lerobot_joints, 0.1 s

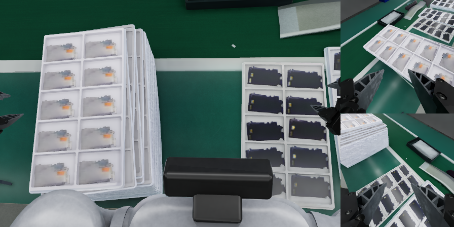R joints 14 22 -22 -141 54 43 27, 306 -215 259, 48 44 -76, 75 -65 10, 54. L joints 8 29 -2 -104 -43 13 -66, 277 446 273, 44 -41 -80, -76 -64 -9, 55. Camera -16 1 1002, 36 12 -93, 4 -99 -11
{"right_j1.pos": 14.5, "right_j2.pos": 21.9, "right_j3.pos": -21.8, "right_j4.pos": -140.6, "right_j5.pos": 54.1, "right_j6.pos": 43.0, "right_j7.pos": 27.4, "right_grip.pos": 66, "left_j1.pos": 7.9, "left_j2.pos": 29.4, "left_j3.pos": -2.4, "left_j4.pos": -103.9, "left_j5.pos": -42.6, "left_j6.pos": 12.9, "left_j7.pos": -66.4, "left_grip.pos": 66}

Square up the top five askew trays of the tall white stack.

{"right_j1.pos": 14.9, "right_j2.pos": 17.6, "right_j3.pos": -23.0, "right_j4.pos": -140.4, "right_j5.pos": 55.5, "right_j6.pos": 43.9, "right_j7.pos": 24.9, "right_grip.pos": 65, "left_j1.pos": 8.5, "left_j2.pos": 27.7, "left_j3.pos": -2.8, "left_j4.pos": -102.4, "left_j5.pos": -41.2, "left_j6.pos": 11.7, "left_j7.pos": -67.7, "left_grip.pos": 65}
